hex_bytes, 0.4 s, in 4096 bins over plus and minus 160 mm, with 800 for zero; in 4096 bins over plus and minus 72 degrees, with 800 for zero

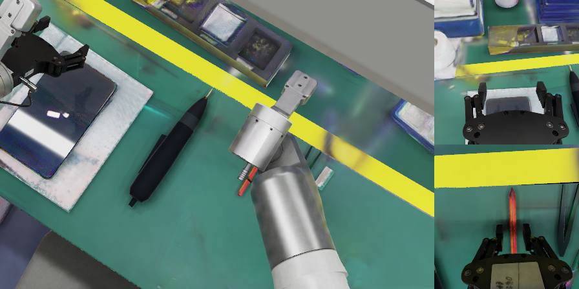R 81 1182 249, 10 99 14, 85 -1 -52, 27. L -237 1004 389, 48 60 64, 80 -1 -60, 70. Camera 1207, 0 98 22, 100 0 0

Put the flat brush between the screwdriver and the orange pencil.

6BEA5A5117FB77D83C994800800800800800800000
